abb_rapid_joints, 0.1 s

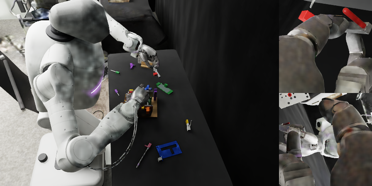R joints 50 -67 16 117 -104 -14 6, 334 -35 216, -1 73 -68, -90 -30 -32, 39, tips -49 -71 199, -46 -119 199, -24 -78 97, -5 -82 91, 16 -87 80. L joints 63 -64 8 101 -75 -15 -9, 471 185 202, 17 -60 -78, 97 25 3, 6, tips -40 87 191, -40 100 191, -25 77 99, -5 79 94, 14 83 85. Camera 259 -829 1058, 8 68 -73, 99 -12 0
T_ROB_R: MoveAbsJ [49.9,-67.3,16.4,117.2,-103.8,-14.2,6.1], vmax, fine, tool0;
T_ROB_R: g_MoveTo 38.5;
T_ROB_R: Set_thumb [-49.0,-71.5,198.7];
T_ROB_R: Set_index [-45.9,-118.7,199.3];
T_ROB_R: Set_middle [-24.3,-77.8,96.6];
T_ROB_R: Set_ring [-4.5,-81.7,91.4];
T_ROB_R: Set_little [16.2,-87.3,80.5];
T_ROB_L: MoveAbsJ [62.8,-63.9,7.8,101.0,-75.4,-14.9,-9.0], vmax, fine, tool0;
T_ROB_L: g_MoveTo 5.6;
T_ROB_L: Set_thumb [-39.7,87.0,190.8];
T_ROB_L: Set_index [-40.4,99.7,190.8];
T_ROB_L: Set_middle [-25.3,76.8,99.3];
T_ROB_L: Set_ring [-5.3,79.2,94.0];
T_ROB_L: Set_little [13.7,82.8,84.6];

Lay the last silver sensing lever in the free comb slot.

T_ROB_R: MoveAbsJ [51.5,-66.7,16.7,116.3,-105.0,-12.3,8.4], vmax, fine, tool0;
T_ROB_R: g_MoveTo 41.4;
T_ROB_R: Set_thumb [-48.9,-71.7,198.7];
T_ROB_R: Set_index [-45.8,-118.3,199.3];
T_ROB_L: MoveAbsJ [64.3,-63.3,8.4,100.1,-74.9,-11.7,-6.8], vmax, fine, tool0;
T_ROB_L: g_MoveTo 0.0;
